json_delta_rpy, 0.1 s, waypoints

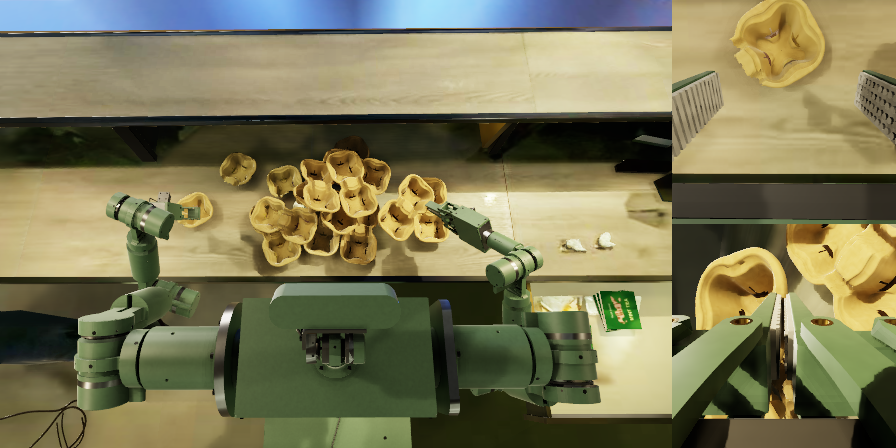R 429 -276 141, 63 46 -62, -48 -40 -78, 2. L 400 434 161, 32 0 -95, -1 -100 0, 85. Camera -40 -5 1270, 35 0 -94, 0 -100 -1

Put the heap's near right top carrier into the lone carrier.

{"right": {"position": {"x": 8.2, "y": 4.7, "z": -8.8}, "rotation": {"roll": -3.5, "pitch": -0.8, "yaw": 4.9}, "grip": 0.00}}
